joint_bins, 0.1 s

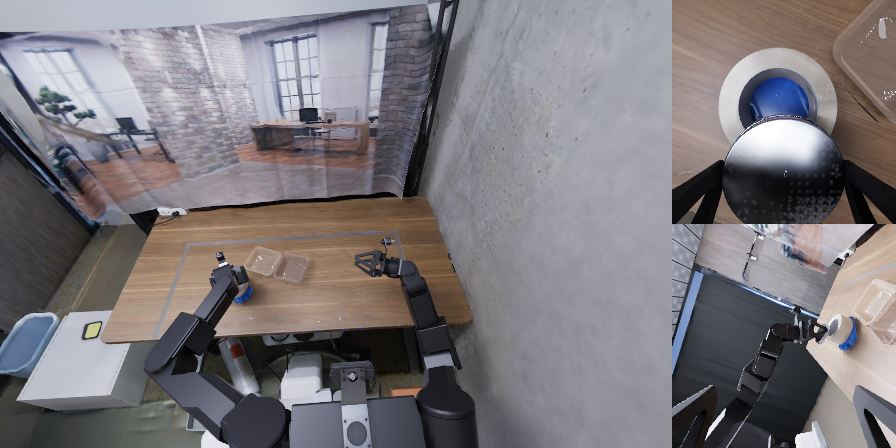R joints -37 19 14 -97 -109 -17 59, 498 -69 294, 27 96 4, 37 -7 -93, 98. L joints 61 -52 -63 82 72 49 -69, 543 418 126, 35 15 -93, 39 -92 0, 84. Camera -73 42 1156, 65 -4 -75, -7 -100 -1

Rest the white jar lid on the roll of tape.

128 128 128 128 128 128 128 255 128 132 128 113 129 118 133 174
